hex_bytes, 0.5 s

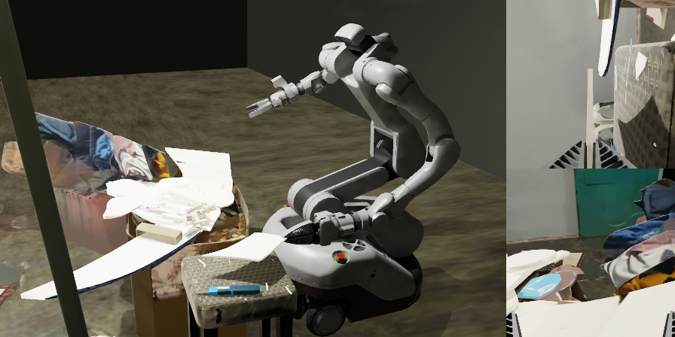R -15 553 2279, -91 40 -10, -11 1 99, 119. L 106 782 1483, -94 5 -33, 5 100 1, 5. Camera 854, 0 34 94, 100 0 0

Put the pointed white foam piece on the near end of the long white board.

800800800800800800011B1463A8137FD8D380CFFF
